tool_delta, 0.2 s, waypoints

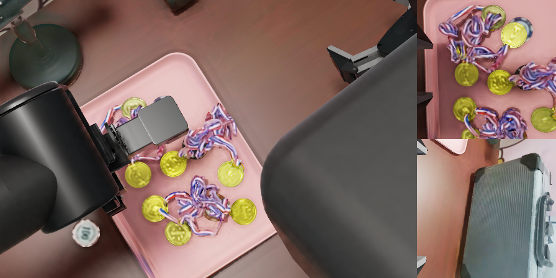R 182 798 298, -60 58 56, 69 1 73, 107. L -141 888 100, 0 100 0, 50 0 -87, 53. Camera 946, 0 98 18, 100 0 0

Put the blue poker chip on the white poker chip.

L536485501499502492501
